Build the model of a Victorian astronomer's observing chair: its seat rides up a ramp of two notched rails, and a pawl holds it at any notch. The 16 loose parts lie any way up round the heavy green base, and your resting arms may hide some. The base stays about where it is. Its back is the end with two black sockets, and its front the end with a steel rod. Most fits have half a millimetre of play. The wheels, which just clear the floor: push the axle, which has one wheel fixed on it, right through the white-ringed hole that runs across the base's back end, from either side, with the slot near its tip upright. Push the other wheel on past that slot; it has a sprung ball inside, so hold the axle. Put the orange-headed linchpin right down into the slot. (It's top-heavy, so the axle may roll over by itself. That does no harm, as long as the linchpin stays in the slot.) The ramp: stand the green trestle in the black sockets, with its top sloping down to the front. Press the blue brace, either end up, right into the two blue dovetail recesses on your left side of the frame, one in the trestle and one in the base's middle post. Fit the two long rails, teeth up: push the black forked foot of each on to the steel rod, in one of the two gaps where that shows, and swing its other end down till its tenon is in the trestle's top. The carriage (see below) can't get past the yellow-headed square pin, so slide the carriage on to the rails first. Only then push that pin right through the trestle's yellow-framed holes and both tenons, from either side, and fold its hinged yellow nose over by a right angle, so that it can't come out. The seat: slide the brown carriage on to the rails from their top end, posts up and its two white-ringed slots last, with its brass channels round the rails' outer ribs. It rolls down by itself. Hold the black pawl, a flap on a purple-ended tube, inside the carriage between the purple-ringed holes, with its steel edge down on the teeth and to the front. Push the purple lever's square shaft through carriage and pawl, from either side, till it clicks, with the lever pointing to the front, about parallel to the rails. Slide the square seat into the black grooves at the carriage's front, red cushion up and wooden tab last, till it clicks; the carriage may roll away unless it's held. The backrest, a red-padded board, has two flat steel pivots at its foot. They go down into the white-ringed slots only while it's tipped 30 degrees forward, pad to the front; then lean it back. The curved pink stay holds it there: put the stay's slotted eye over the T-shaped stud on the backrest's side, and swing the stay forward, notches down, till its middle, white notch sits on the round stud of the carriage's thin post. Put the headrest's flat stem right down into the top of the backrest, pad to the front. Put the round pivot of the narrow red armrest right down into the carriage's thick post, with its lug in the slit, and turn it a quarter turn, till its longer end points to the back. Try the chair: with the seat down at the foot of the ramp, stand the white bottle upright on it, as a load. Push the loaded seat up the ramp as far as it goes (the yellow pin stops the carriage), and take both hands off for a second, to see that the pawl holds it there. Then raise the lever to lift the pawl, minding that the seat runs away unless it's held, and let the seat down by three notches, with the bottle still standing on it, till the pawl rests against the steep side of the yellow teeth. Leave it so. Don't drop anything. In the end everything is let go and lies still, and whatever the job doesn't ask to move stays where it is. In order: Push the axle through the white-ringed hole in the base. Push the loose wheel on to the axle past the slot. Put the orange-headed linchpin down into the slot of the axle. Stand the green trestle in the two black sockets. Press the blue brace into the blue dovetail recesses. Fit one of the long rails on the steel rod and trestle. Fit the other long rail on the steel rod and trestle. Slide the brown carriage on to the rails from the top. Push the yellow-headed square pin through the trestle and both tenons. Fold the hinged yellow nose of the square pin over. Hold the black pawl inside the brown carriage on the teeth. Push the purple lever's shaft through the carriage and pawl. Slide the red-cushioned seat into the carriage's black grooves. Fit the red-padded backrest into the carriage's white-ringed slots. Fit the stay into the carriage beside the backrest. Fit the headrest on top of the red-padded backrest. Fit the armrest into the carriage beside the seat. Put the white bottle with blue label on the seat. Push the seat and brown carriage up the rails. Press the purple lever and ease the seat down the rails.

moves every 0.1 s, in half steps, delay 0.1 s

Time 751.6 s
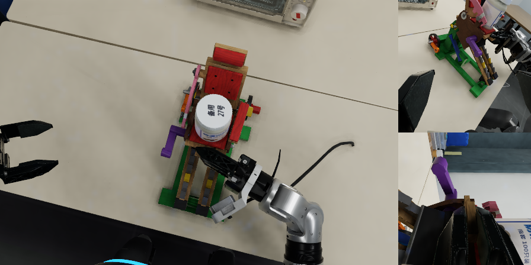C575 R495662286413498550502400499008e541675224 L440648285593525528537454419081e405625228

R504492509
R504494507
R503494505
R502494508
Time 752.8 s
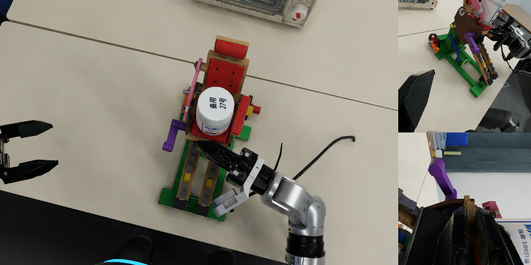C575 R496661288413498550502400500008e542674226 L440648285593525528537454419081e405625228

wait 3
R500498500
R500498498500498498493
R499500494
R498502490
R495504487
R495506487
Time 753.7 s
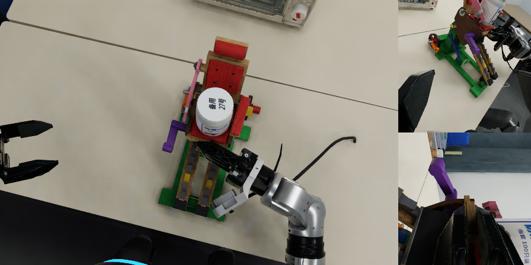C575 R495661287413498550502400500008e542674226 L440648285593525528537454419081e405625228

R495506489500496498493
R496504491
R496504493
R496504493
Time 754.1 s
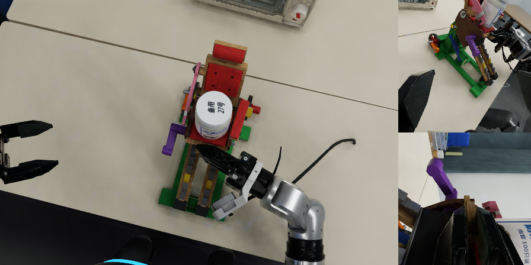C575 R495662286413499549501400500008e542675225 L440648285593525528537454419081e405625228

R497504495
R497502495
R497502495
R497502495
R497502495
R497502495
R497502495
R497502497
R497502497
R497502497
R497502497
R497502497
R497502497
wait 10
R498500500
R498500500498500500518
R500500500498500500518
R500500502500500500513
hold
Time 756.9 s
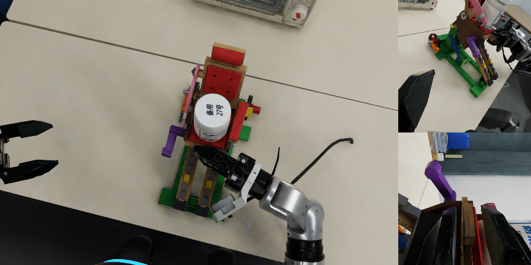C575 R494662286412498548502400500024e542675225 L440648285593525528537454419081e405625228

R503504503
R503504503
R503504503
R512502499
R519504494
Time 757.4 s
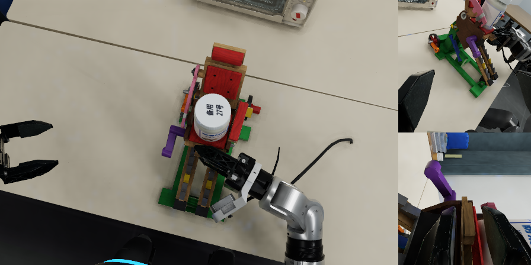C575 R495662286412498548502400500024e542675224 L440648285593525528537454419081e405625228

R519502494
R518502496
R518502496
R521504495
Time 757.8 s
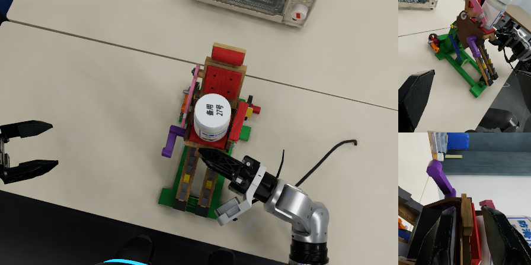C575 R497662284412498548502400500024e543674223 L440648285593525528537454419081e405625228

R521504495
R521502495
R518502498
R513502501
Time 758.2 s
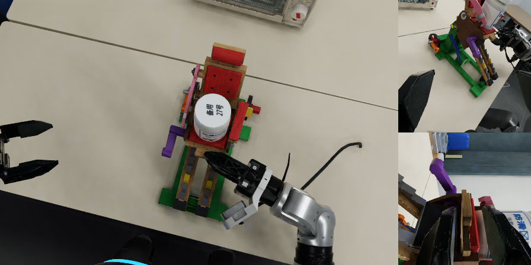C575 R499662283412498548502400500024e544673222 L440648285593525528537454419081e405625228

R509504502
R507504503
R507504503
R507504503
R507504503
R507504503
R507504503
R507504503
R505504503
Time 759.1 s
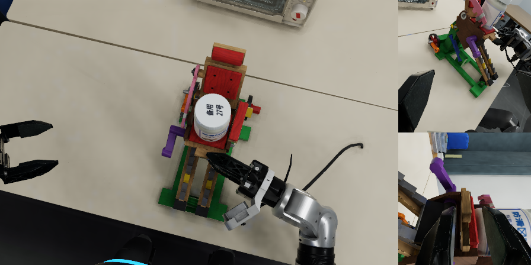C575 R500662283412498548502400500024e545673222 L440648285593525528537454419081e405625228

R502502502
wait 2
L519502502506514507500
L538504504509528514500
L548514504515538519500
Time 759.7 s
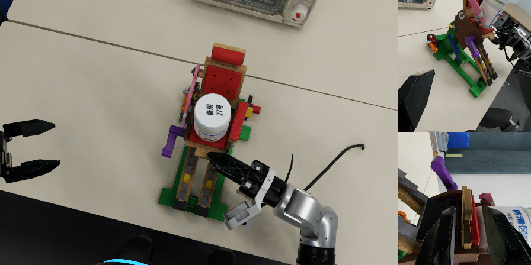C575 R500662283412499548501400500024e545673222 L444649285594527521532456416081e405626231

L546520502517538519500
L543524501518538516500
L543522501520538516500
L545522498523538513500
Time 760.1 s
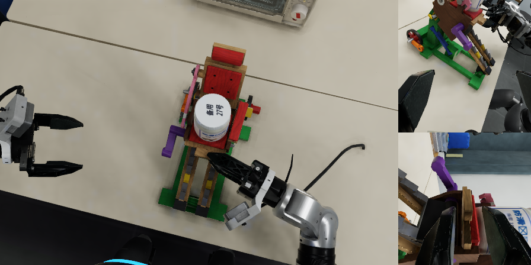C575 R500662283412499548501400500024e545673222 L452653285594535501514466407081e405629239

L545520498525538511500
L547520498528538506500
L547520500530538504500
L547518500531536499500
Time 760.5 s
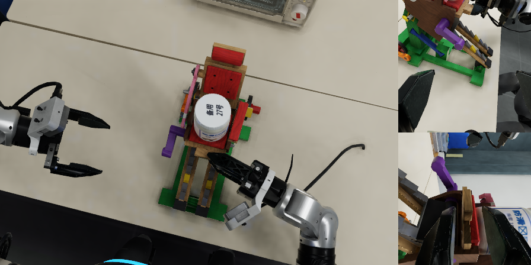C575 R500662283412499548501400500024e545673222 L461658284590540484492479403081e407633247

L548518502532536497500
L548516502536532494500
L548516504537530490500
L549512507538524485500
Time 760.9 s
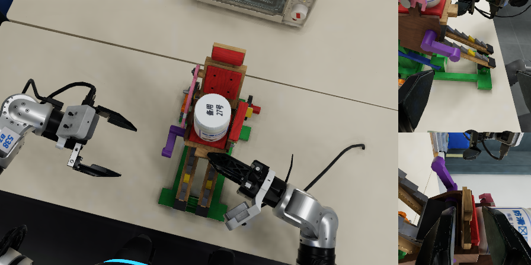C575 R500662283412499548501400500024e545673222 L470662284587540472471497404081e411637254

L550510513539520481500
L531504511528510486500
L526504515525504484500
L524504517525500482500
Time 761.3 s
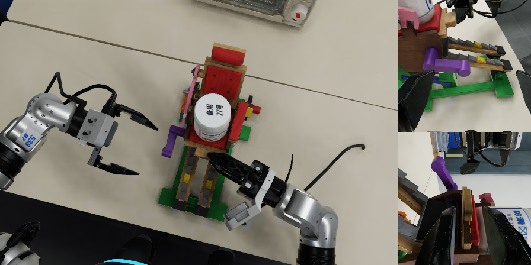C575 R500662283412499548501400500024e545673222 L476665285589537471464515408081e414642258

L528504516526500480500
L519498512520500487500
L513498511514496489500
L509500512510494490500
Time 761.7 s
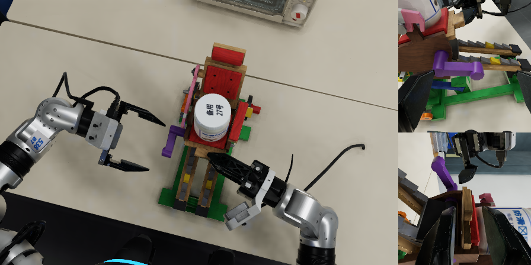C575 R500662283412499548501400500024e545673222 L480666288592532476467527409081e415645259

L509502512510494490500
L509500512510494490500
L509502512510494490500
L509502512510494490500
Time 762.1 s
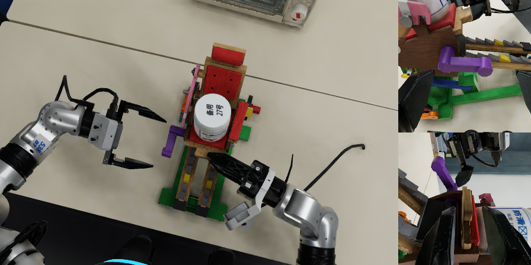C575 R500662283412499548501400500024e545673222 L480669290595527482474531409081e415647259

L508498508508496492500
L507494503507500496500
L506490501506502499500
L506492499
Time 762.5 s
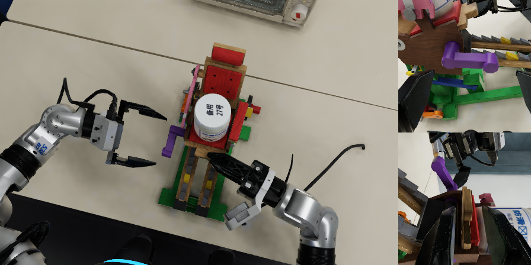C575 R500662283412499548501400500024e545673222 L481670291596525484476534409081e415648259

L506490499
L506490501
L504490501
L504490501
L504490499
L506490499
L506490499
L504490499
L504490499
L504490499
L504490499
L504490499
L504492499
L502494500
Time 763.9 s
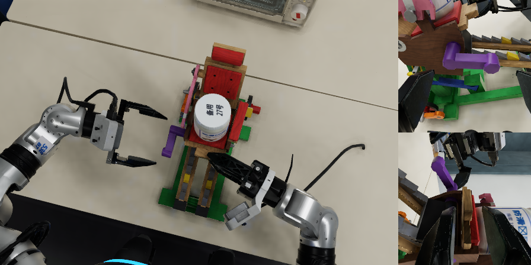C575 R500662283412499548501400500024e545673222 L481669291596525485476535409081e416648260

L502496500
L502496500
hold
hold
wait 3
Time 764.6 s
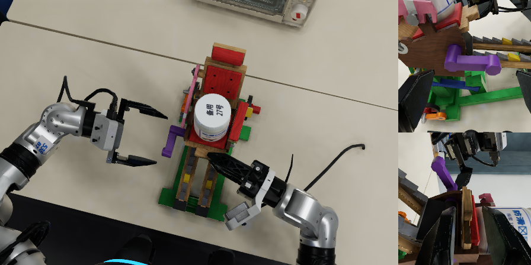C575 R500662283412499548501400500024e545673222 L481668291596525484476536410081e416648260

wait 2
R493502506 L514504499502500500491
R488502509500502498500 L524506499504500499491
R484502512 L528508498504500499495
R484502510 L524510497
R487502507 L518508498
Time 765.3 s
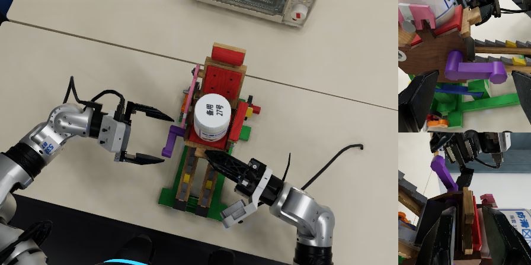C575 R499662284413499549501400501024e544674222 L485669291596525485476538411072e417649261

R485502507 L516508498
R483500508 L516508496
R481500508 L518508496
R481500508 L518508496
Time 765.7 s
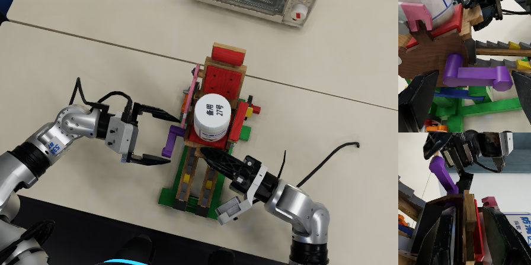C575 R497662285413499549501400501024e543674223 L488670291596525485476539411072e418649262

R487500507 L512506497
R491500504 L505506497
R494500501 L503504497
R496500501 L503502497
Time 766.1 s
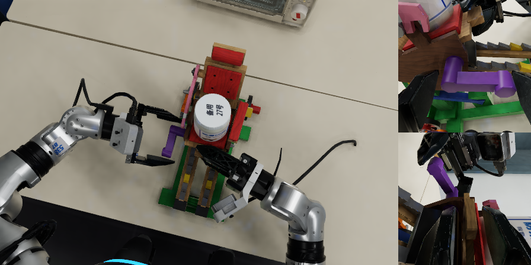C575 R495662286413500549501400501024e542675224 L489670291596525485476539411072e419650262

R496500501
R496500501
R496500501
R496500501
R496500501
hold
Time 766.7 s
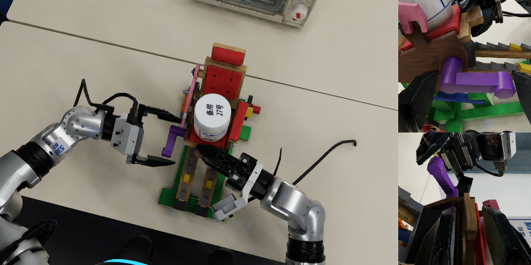C575 R495662286413500549500400500024e542675224 L489670290596525485476538411072e419650262

R496500501502500500500
hold
hold
hold
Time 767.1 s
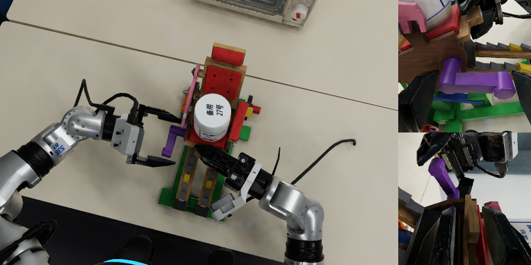C575 R495663286413500549500400500024e541675225 L489670290596525485476538411072e419650262

hold
hold
R500498500500500500476 L500500500500500500460
R500500502500500500476 L500500500500500500460
R500500500500500500489 L500500500500500500460
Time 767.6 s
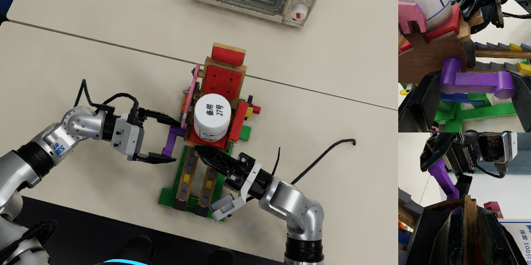C575 R495662286413500549500400500007e541675225 L489670290596525485476538411060e419650262

R500502502500500500493 L500500500500500500460
R500502502500502500493 L500500500500500500460
R500502502500500500493
R503498505 L500498502498500500490
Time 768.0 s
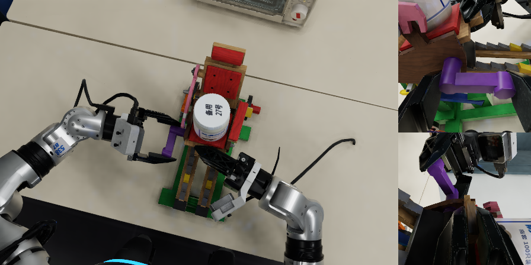C575 R495662286413499549500400499008e541675225 L489670290596525485476538411060e419650262

R504494507500502500493 L501496504494500501490
R505492511 L501494506492500502490
R505490513 L502494508492500502490
R505492511 L501494506480500504490
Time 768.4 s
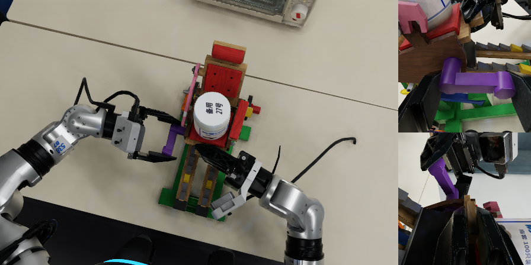C575 R495662287413500550500400499008e541675226 L490670291595526485476535410060e419649263

R504494509 L500492502469500507490
R503494505 L500492500465500508490
R503496503 L500494498467500507490
R503496503 L500494498470498505490
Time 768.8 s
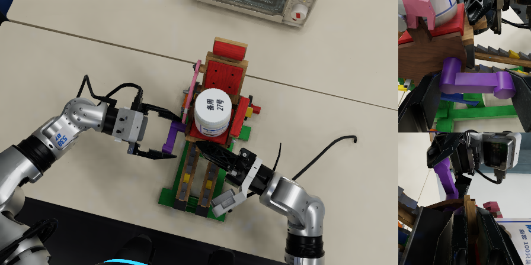C575 R495662288413500550500400500008e541674226 L490669292594527480475518405060e420648264

R503496503 L500494498470498505490
R503496503 L500494498471500507490
R503496503 L500494500471500507490
R503496503 L500494500471500507490
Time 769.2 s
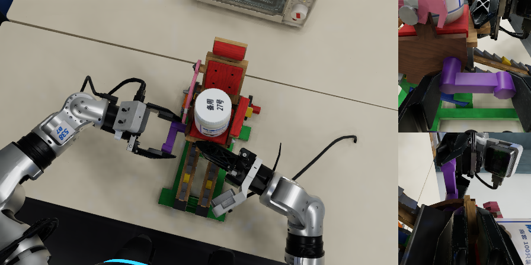C575 R495661288413500550500400500008e541674226 L490668291593528476475501403060e421646264

R502498502 L500494498469500507490
L498496500478498503490
L498500500488498501490
hold
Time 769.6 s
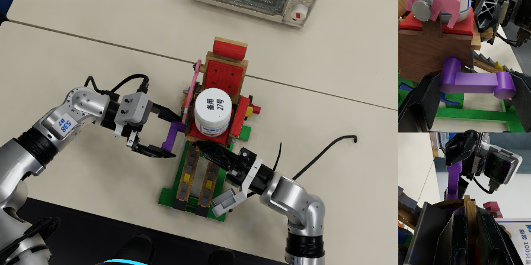C575 R495661288413500550500400500008e542674226 L490667291592527473475489404060e422645265

hold
hold
R499502494 L498502492496500499490
R497504488 L497504486494502499490
R496508482 L494508481
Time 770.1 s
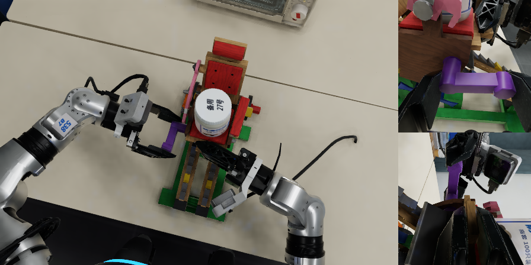C575 R495662287413500550500400500008e541674226 L490667290592527472475487404060e422645265

R494508483 L494508481
R494510481 L495510479
R496510480 L495510479
R496510480 L495510479
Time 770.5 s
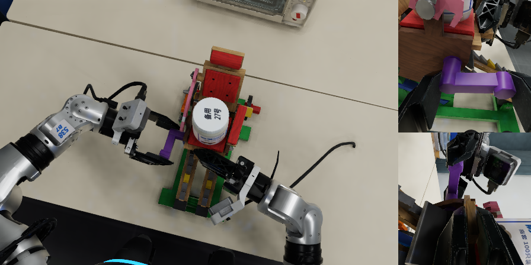C575 R494664284413500550500400500008e541676222 L488669287592526472475486404060e419645263

R494510481 L495510479
R494510481 L495510479
R494510481 L495510479
R496508482 L496510480
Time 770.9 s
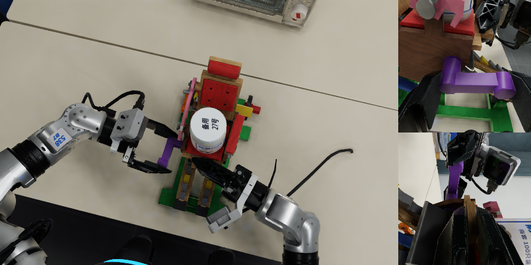C575 R493665281413500550500400499008e540677219 L488671284592526472475485404060e417646262

R496508482 L496510480
R497508486 L496508484
R495508487 L496508484
R495508485 L494508483
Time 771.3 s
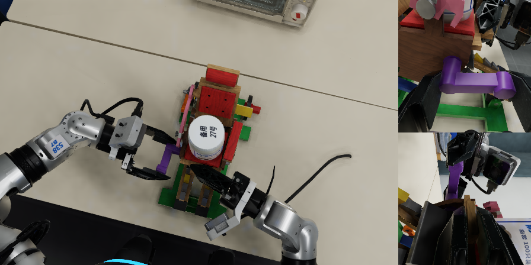C575 R493666278413500550500400499008e540678216 L487672281592526472475485404060e416646260

R495508485 L494508483
R498506490 L497506488
R499502496 L499504494
L499504496
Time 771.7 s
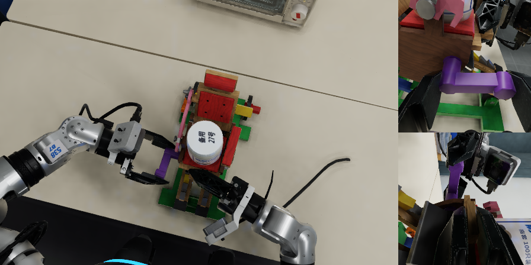C575 R492667277413500550500400499008e539679215 L487672280592526472475485404060e415646259

L499504496
L499504496
L499502496
L499502496
L499502496
L499502496
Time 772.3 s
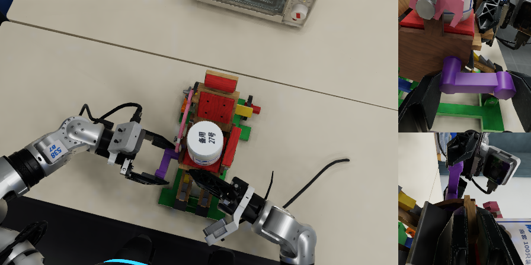C575 R492667277413500550500400499008e539679215 L487673280592526472475486404060e415646259

hold
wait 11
L500502500510500498490
L500504500520500496490
L500504500525500494490
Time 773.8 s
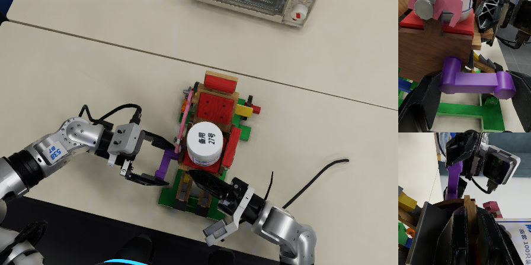C575 R492667276413500550500400499008e539679214 L487673279593526473475491404060e415646259

L500504502527500494490
L500504502527500494490
L500504502529500493490
L500504502529500493490
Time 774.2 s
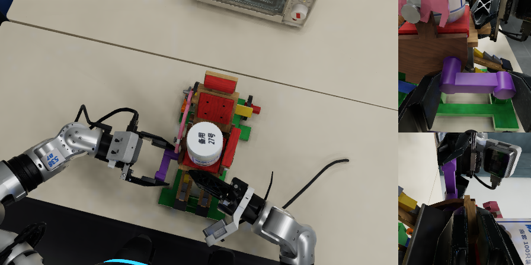C575 R492667276413500550500400499008e539679214 L487674280594526478475507403060e414647258

L500504502529500493490
L500504502520500496490
L500500500510500498490
hold
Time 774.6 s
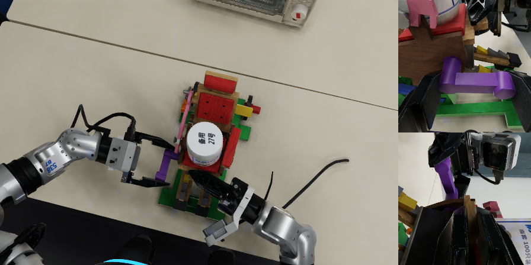C575 R492667276413500550500400499008e539679214 L487674280595526481476519405060e413648257

hold
L500500500500500500519
L500500500500498500519
L489498505500498500515
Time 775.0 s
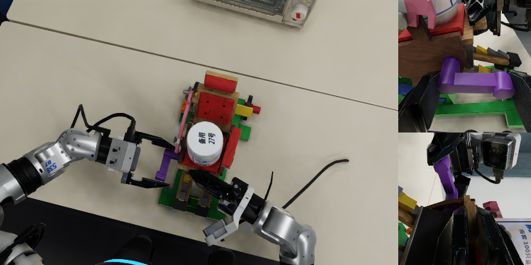C575 R492667277414499550501400499008e539679214 L487674279594526479474519405076e413647257

L476494514
L481492515
L483490514
L483492514
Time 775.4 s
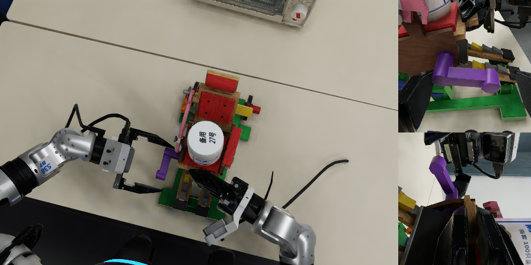C575 R492667277414499550501400499008e539679214 L484674279594527479473519406077e412646256

L481492515
L483492516
L483492516
L483492516500494498500
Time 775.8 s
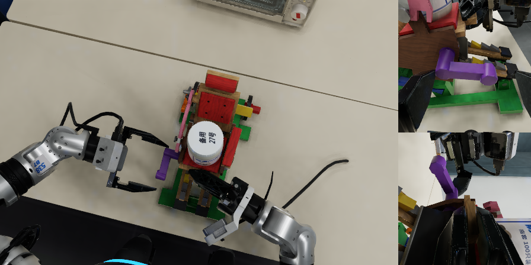C575 R492667277414499550501400499008e539679214 L481673280594527479473519406077e411646255

L483492514500494498500
L489492515500494498500
L495494513502494498500
L499494513502494498500
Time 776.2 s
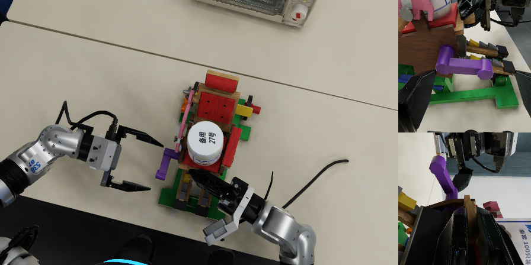C575 R492667277414499550500400499008e539679214 L479673280594527478473519406077e411645255

L499494513502494498500
L499496513500494500500
L499496513500494500500
L497496513500494500500
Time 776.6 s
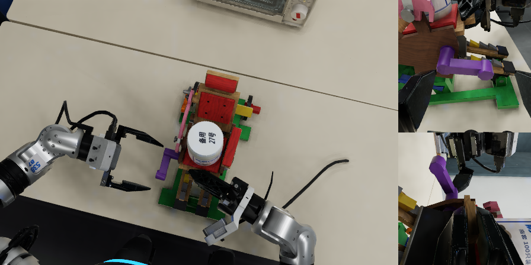C575 R492667277413499550500400499008e539679214 L479673280594527478473519406077e411645255

L497496513502494498500
L499496515502492498500
L499494515502494498500
L499496513500494498500
